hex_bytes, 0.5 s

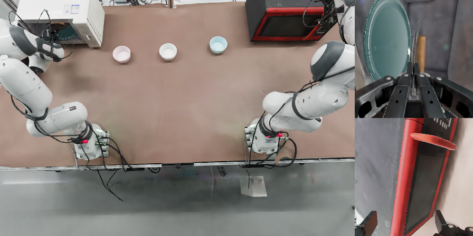R 722 847 841, -17 80 58, 22 60 -77, 87. L -798 1060 912, -1 25 97, 1 -97 25, 4. Camera 1202, -1 96 29, 100 1 0

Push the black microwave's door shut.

8087FD8097F57FC7FE00F805732961986815807FF3
